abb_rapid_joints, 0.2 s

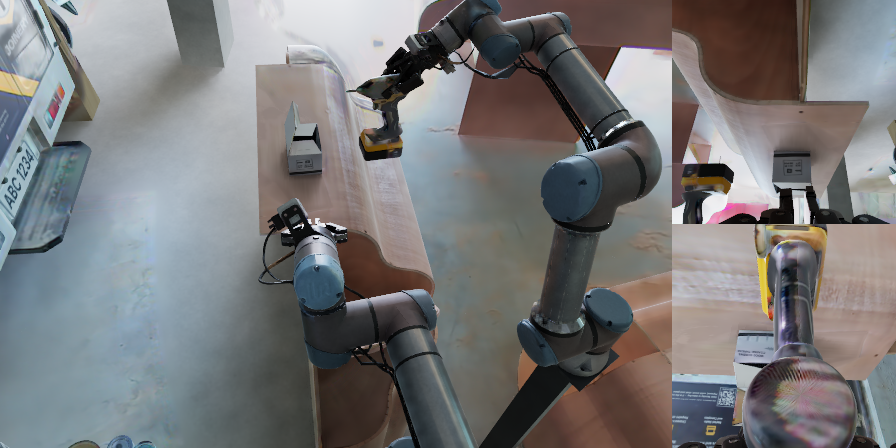R joints 75 -74 62 -87 -41 -77, 689 -143 502, 30 71 -64, -92 39 1, 52. L joints 68 -121 125 -150 -97 5, 450 230 449, 72 -43 -54, 51 86 0, 11. Camera -133 596 1272, 52 -38 -77, -58 -82 1
T_ROB_R: MoveAbsJ [75.0,-74.4,62.4,-86.7,-41.1,-77.1], vmax, fine, tool0;
T_ROB_R: g_MoveTo 51.9;
T_ROB_L: MoveAbsJ [67.9,-121.3,124.6,-149.9,-97.3,5.4], vmax, fine, tool0;
T_ROB_L: g_MoveTo 10.6;

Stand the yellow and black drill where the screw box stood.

T_ROB_R: g_MoveTo 11.4;
T_ROB_L: MoveAbsJ [68.4,-122.8,126.5,-150.5,-97.9,6.0], vmax, fine, tool0;
T_ROB_L: g_MoveTo 10.5;
